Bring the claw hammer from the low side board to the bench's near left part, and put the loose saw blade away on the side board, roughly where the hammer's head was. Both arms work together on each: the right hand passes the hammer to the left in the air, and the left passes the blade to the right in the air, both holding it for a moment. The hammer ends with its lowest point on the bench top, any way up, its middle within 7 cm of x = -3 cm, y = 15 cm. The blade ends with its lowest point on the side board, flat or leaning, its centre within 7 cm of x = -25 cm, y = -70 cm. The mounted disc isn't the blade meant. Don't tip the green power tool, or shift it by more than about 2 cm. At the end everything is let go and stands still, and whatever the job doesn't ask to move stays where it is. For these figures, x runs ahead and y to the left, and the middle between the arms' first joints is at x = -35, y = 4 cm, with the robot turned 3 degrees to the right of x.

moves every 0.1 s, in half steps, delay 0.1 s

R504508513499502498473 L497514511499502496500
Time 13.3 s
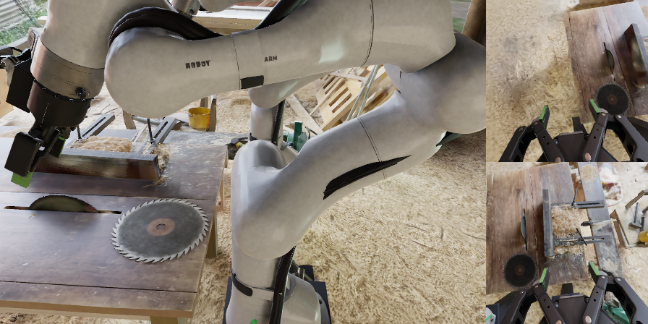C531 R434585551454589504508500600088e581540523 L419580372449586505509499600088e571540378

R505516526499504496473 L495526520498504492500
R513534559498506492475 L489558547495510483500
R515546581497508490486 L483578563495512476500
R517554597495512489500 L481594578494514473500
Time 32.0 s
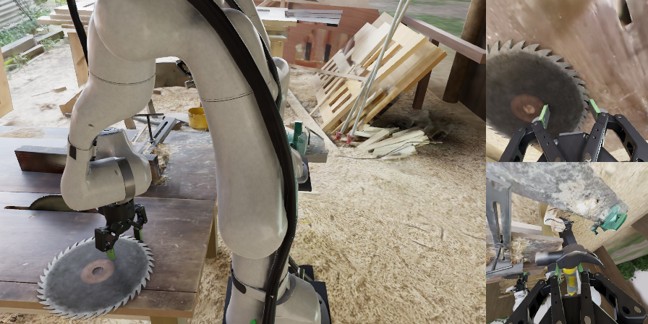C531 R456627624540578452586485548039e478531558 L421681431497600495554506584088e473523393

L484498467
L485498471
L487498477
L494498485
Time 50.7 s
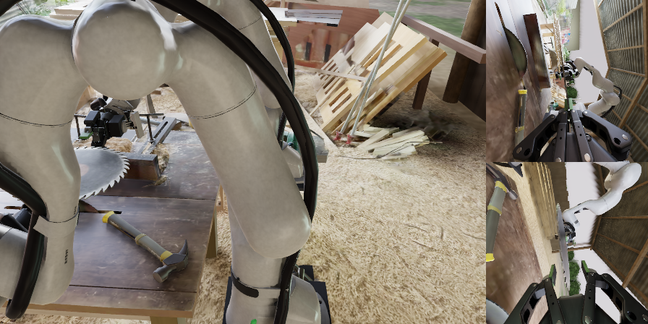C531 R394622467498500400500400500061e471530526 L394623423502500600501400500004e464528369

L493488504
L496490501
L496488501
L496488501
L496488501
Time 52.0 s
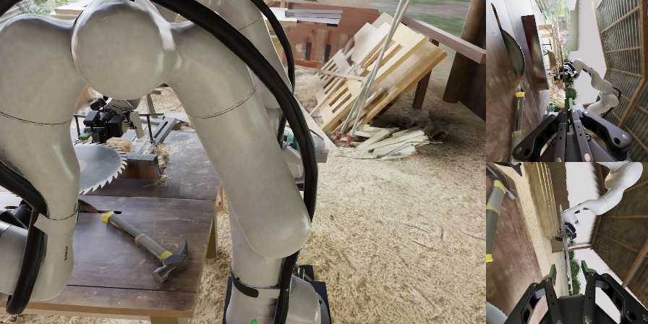C531 R394622467497500400500400500061e472530526 L393621424502498600500400498004e464528369

R500500500500500500460
R500500500500500500460
R500500500500500500460
R500500500500500500463
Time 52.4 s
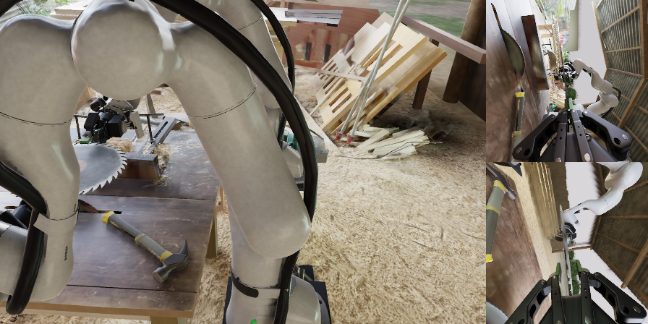C531 R394622467497500400500400500028e472530526 L393621424502498600500400498004e464528369

R500500500500500500472
R500500500500500500482
R500500500500500500492
hold
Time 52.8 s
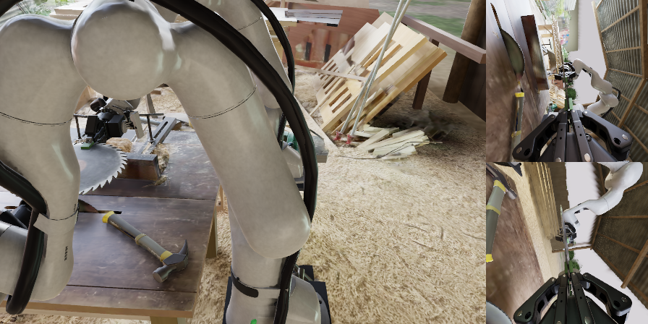C531 R394622467497500400500400500004e472530526 L393621424502498600500400498004e464528369

hold
L502500499500502500540
L501500498500502500540
L501502498500502500540
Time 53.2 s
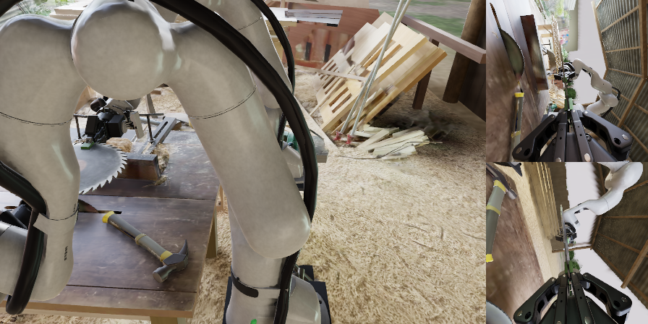C531 R394622467497501400500400499004e472530526 L393620424502497600500400497009e464528369

R501496502 L501508498498500501540
R505492517500496500497 L500508485498500501533
R508490535 L500506473498500501525
R514484577504492501497 L500502442500500500516
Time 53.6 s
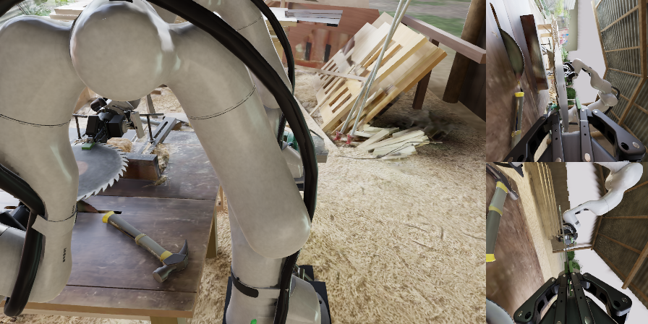C531 R395623470499502400500400498004e472530528 L393621422502498600501400498042e463529368

R518476607504488501497 L500502419500500500508
R527472630506484500497 L500504404
R528472627506482500497 L499506409
R532478620506480500496 L499508440
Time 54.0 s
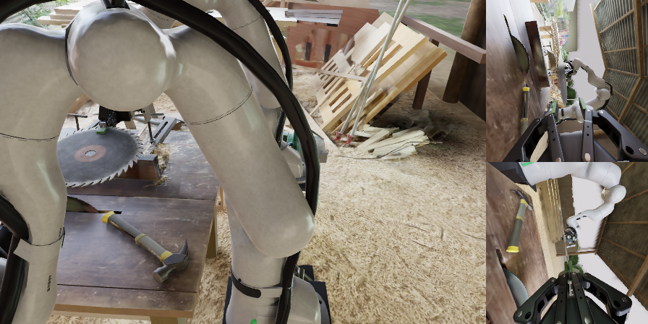C531 R400620494508508401501400492004e472530534 L393620404501497600501400497051e463530363

R530484620507478502496 L499508461
R532486624505480503496 L501506487
R536488625505478503496 L501504496
R539488622505476503496 L502506501
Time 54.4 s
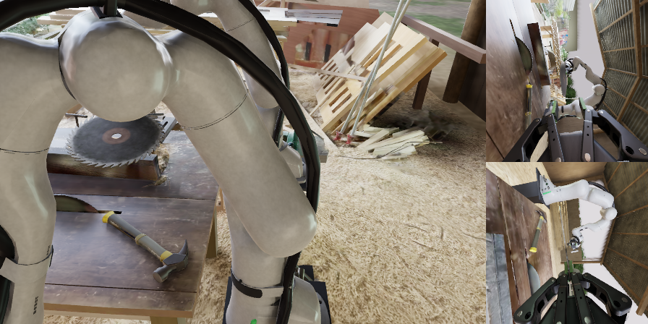C531 R407619520521516404505401485004e470533542 L393620399502497600501400497051e461532360

R539490622505474503496 L502506501
R538492624507476504496 L502506501
R540490624506476505496 L500506500
R541488621507476502496 L500506500
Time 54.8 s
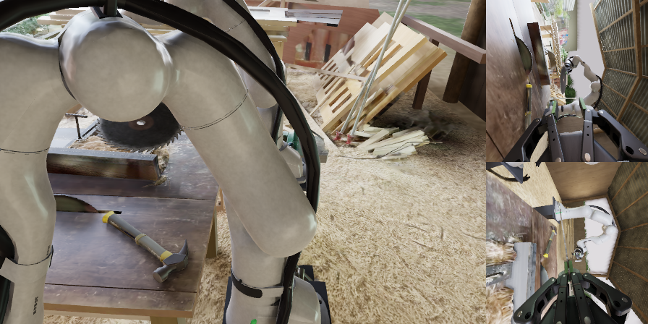C531 R415619545536523410512403479004e465539550 L393621399502497600501400497051e461532360

R542490623506474500496
R540494624505474503496
R540492624505476503496
R544496623505476503496
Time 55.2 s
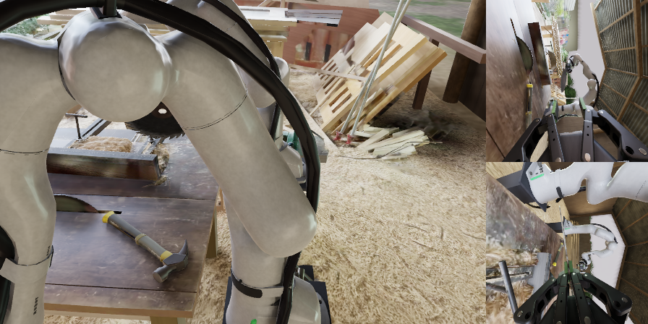C531 R423619571550530419518405476004e462547559 L393621399502498600501400498051e461532360

R546498622507474504496
R551506619507474502496
R552512614507474502496
R559520610505474503496
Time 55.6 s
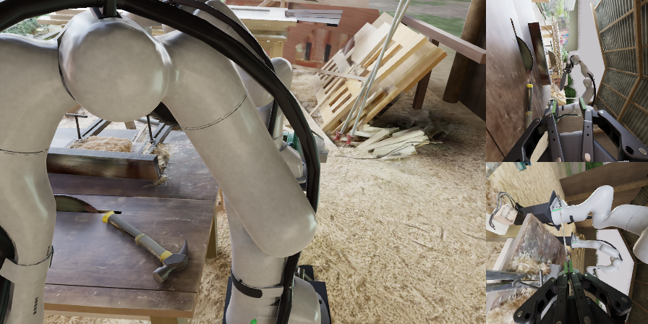C531 R433622596562537431526407474004e461555568 L393621399502498600501400498051e461532360

R561526610506474505496
R567538602506474505496
R569546595506474505496
R574558583505474503496
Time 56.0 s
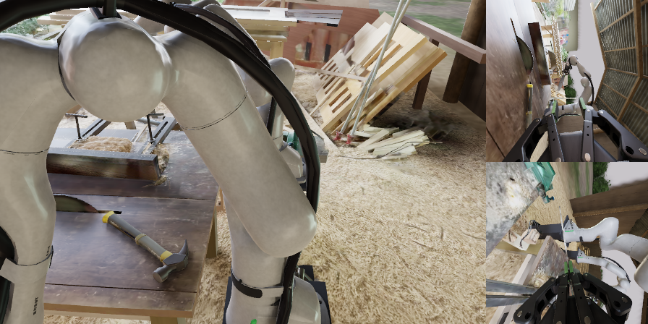C531 R446632618571544445536410475004e461560573 L393621399502498600501400498051e461532360

R575564574505476503496
R581572564506478505496
R584576559504478505496
R584576553504478505496
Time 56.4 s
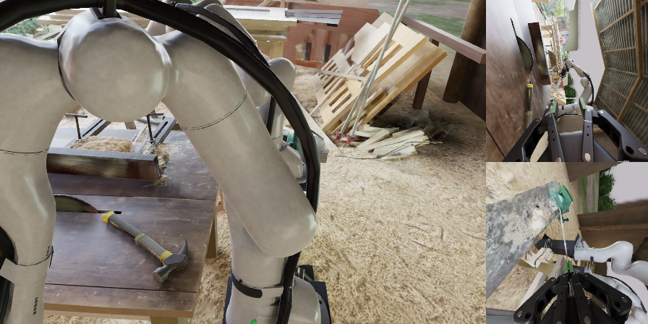C531 R461648632576550458544413477004e463559574 L393621399502498600501400498051e461532360

R582578553503478503496
R580580554506478505496
R579576552503478503496
R552558535502484501496
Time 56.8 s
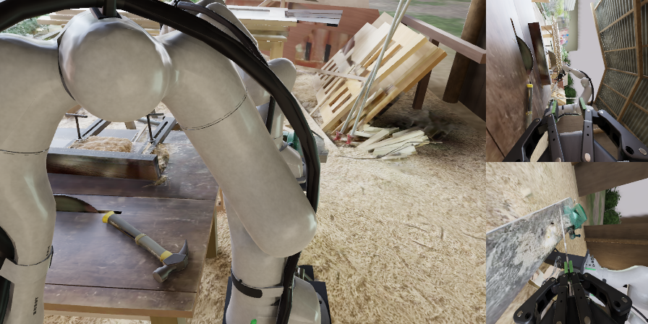C531 R477667643579555471552416482004e464559576 L393621399502498600501400498051e461532360

R523540516501492498497
R501514502
R498504501
R503496503
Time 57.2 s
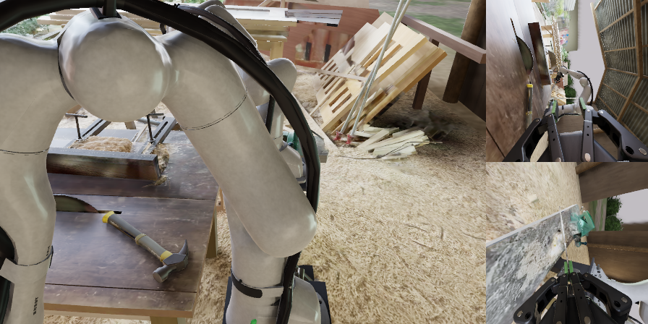C531 R479673645579555474552416483004e464561577 L393621399502498600501400498051e461532360

R503494503
R503494503
R501494504
R501494504
R502494501
R502496499
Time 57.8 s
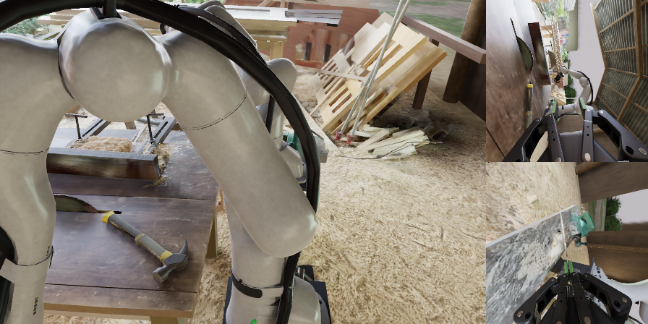C531 R480673645580554474551416483004e464562577 L393621399502498600501400498051e461532360

hold
hold
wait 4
R500500500500500500540
R500500500500500500540
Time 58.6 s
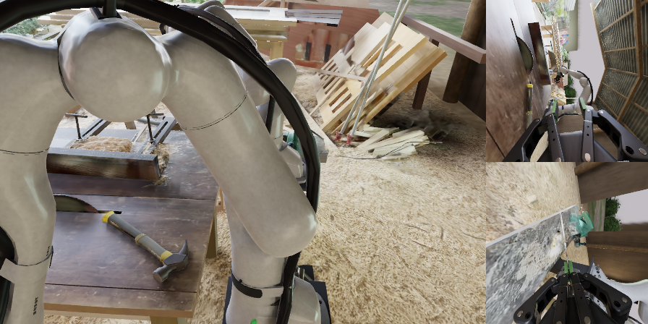C531 R480673645580554474551416483007e463562577 L393621399502498600501400498051e461532360

R487518504501500502540
R474538510501502504534
R468552511501502504525
R472554510499502504516
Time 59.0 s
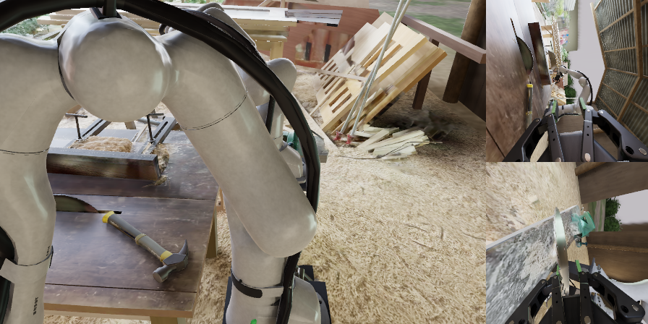C531 R477678646580554474551416483044e462566578 L393621399502498600501400498051e461532360

R473550508501502504507
R475548507
R477552507501500504500
R477554507
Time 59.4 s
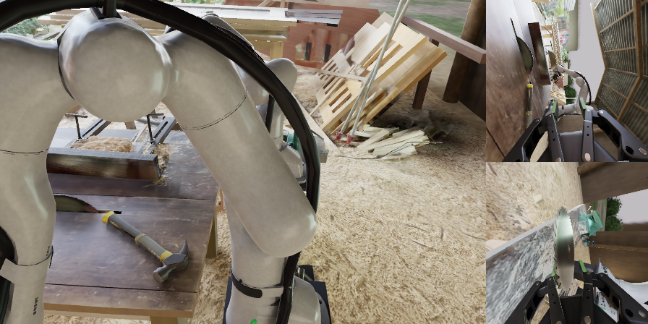C531 R472687648580555475552416483050e461575581 L393621399502498600501400498051e461532360

R481554507
R481556506
R476546505502502508500
R471536508503502512500
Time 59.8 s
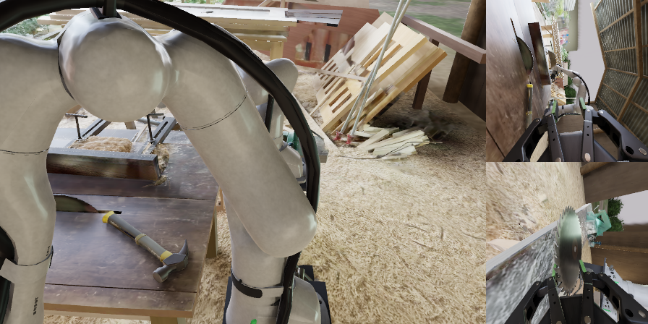C531 R469696649579556475553417483050e460583583 L393621399502498600501400498051e461532360

R466518512504502515500
R467510509502502514500
R467500507504502515500
R465492508504502515500
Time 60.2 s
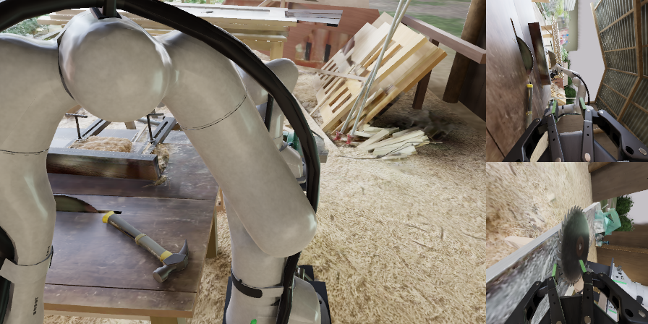C531 R463697651574563476560423480050e461582583 L393621399502498600501400498051e461532360

R474470505504502513500
R487454499501502510500
R495444497503500510500
R494440500503500510500
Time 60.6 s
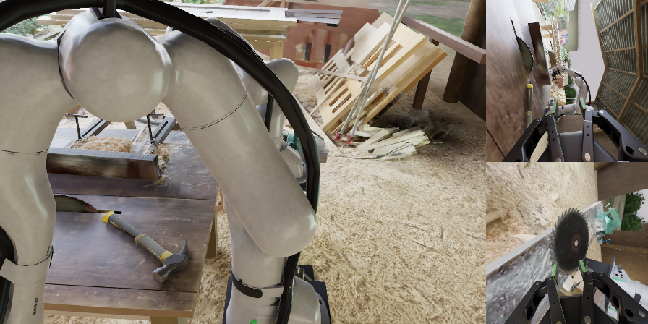C531 R459686652569569477565427478050e462573582 L393621399502498600501400498051e461532360

R494446500503500510500
R494448500502500508500
R494444500502500508500
R491442498502500508500
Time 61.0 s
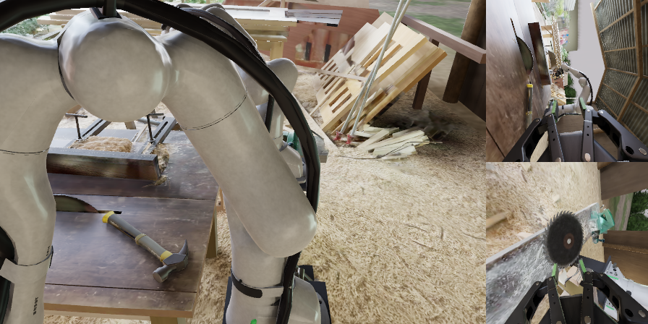C531 R458673653566572478569431478050e464562578 L393621399502498600501400498051e461532360

R494470500502500506500
hold
R500520500
R497516503
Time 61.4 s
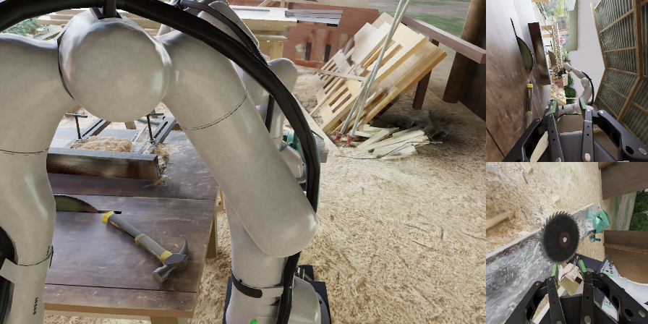C531 R458668652565573479569432478050e466558577 L393621399502498600501400498051e461532360

R494508502
R498508501
R498506499
R498504501
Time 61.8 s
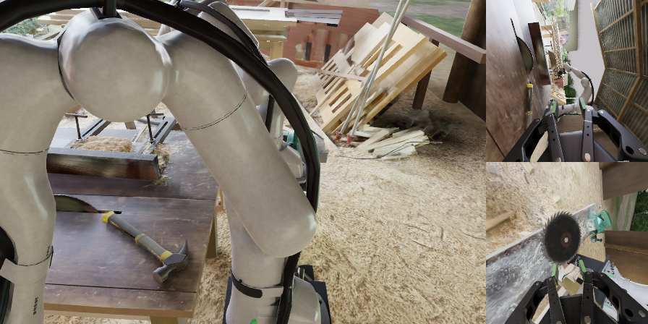C531 R458669652564574479570432477050e466558577 L393621399502498600501400498051e461532360

hold
hold
hold
hold
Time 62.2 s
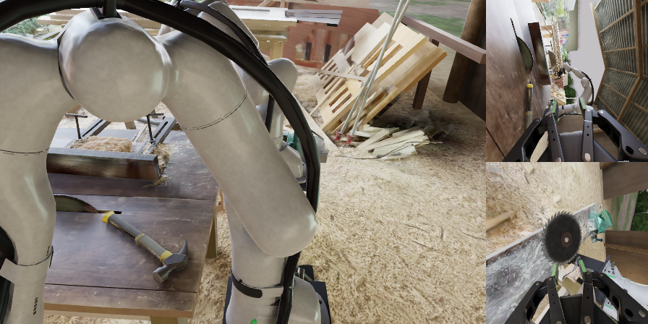C531 R458669652564574479570433477050e466558577 L393621399502498600501400498051e461532360

hold
hold
hold
hold
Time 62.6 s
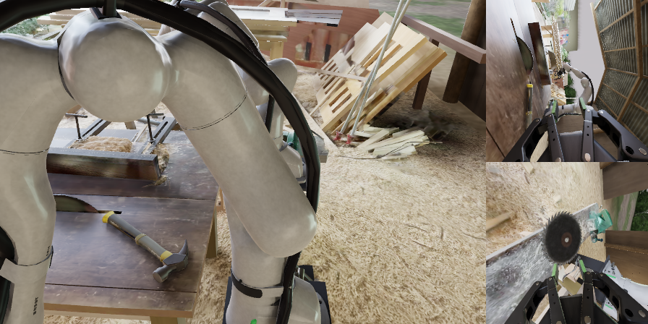C531 R457669653564574479570433477050e466558577 L393621399502498600501400498051e461532360

hold
hold
hold
hold
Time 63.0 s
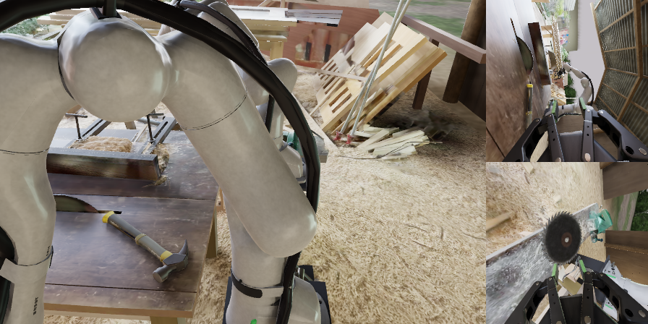C531 R457669653564574479570433477050e466558577 L393621399502498600501400498051e461532360

done
